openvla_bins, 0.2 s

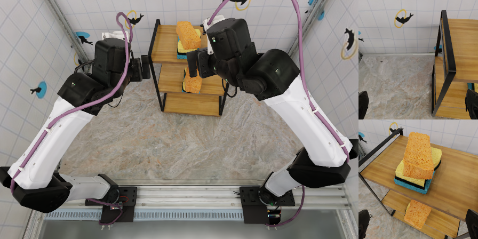R 74 -187 563, -26 -49 83, 95 -30 12, 95. L -155 -183 615, 1 -57 82, 100 -2 -3, 95. Camera 845, -4 -49 -87

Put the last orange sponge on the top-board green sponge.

128 128 128 128 128 128 254 128 128 128 128 128 128 253
